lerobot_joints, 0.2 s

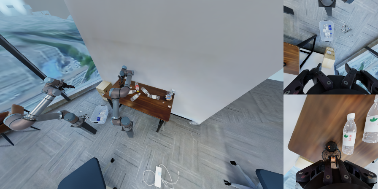R joints 90 -55 49 -77 -72 -107, 707 -200 136, -9 33 -94, -96 -27 0, 18. L joints 72 -127 111 -101 -82 -16, 370 469 261, 48 0 -88, -2 100 -1, 87. Camera -422 -669 1125, 65 5 -76, 7 -100 0
{"right_j1.pos": 89.5, "right_j2.pos": -55.4, "right_j3.pos": 48.8, "right_j4.pos": -77.5, "right_j5.pos": -71.5, "right_j6.pos": -106.9, "right_grip.pos": 20, "left_j1.pos": 72.4, "left_j2.pos": -126.6, "left_j3.pos": 110.9, "left_j4.pos": -101.5, "left_j5.pos": -81.8, "left_j6.pos": -16.3, "left_grip.pos": 100}

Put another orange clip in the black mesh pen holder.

{"right_j1.pos": 90.1, "right_j2.pos": -54.9, "right_j3.pos": 48.5, "right_j4.pos": -77.3, "right_j5.pos": -71.3, "right_j6.pos": -107.5, "right_grip.pos": 0, "left_j1.pos": 72.4, "left_j2.pos": -126.6, "left_j3.pos": 110.9, "left_j4.pos": -101.5, "left_j5.pos": -81.8, "left_j6.pos": -16.3, "left_grip.pos": 100}
